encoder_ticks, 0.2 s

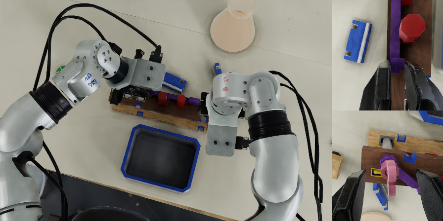R joints -100 -39 84 51 -2 -75 77, 320 -98 112, 0 2 -100, -12 99 2, 46. L joints -84 44 -66 25 -28 28 -66, 346 49 92, -2 -50 -87, -100 3 0, 12. Camera 102 -44 918, 25 6 -97, 22 -98 0
907,1599,3005,2630,2020,1193,2929,46,1092,2550,1295,2332,1732,2367,1300,12

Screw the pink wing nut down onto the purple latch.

904,1594,3009,2621,2022,1202,2932,46,1094,2547,1293,2334,1732,2368,1299,0
